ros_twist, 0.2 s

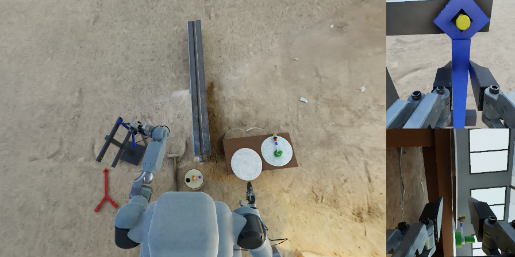R 207 -392 138, 100 5 5, -5 -6 100, 30. L 576 448 291, 33 90 -30, 94 -34 1, 18. Camera 79 -26 1516, 36 1 -93, 0 -100 -1

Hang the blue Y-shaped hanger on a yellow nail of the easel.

right_twist: {linear: {x: 0.000, y: 0.000, z: 0.000}, angular: {x: 0.00, y: 0.00, z: 0.00}}
right_gripper: {position: 0.030}
left_twist: {linear: {x: 0.000, y: 0.001, z: -0.016}, angular: {x: 0.00, y: 0.00, z: 0.00}}
left_gripper: {position: 0.000}
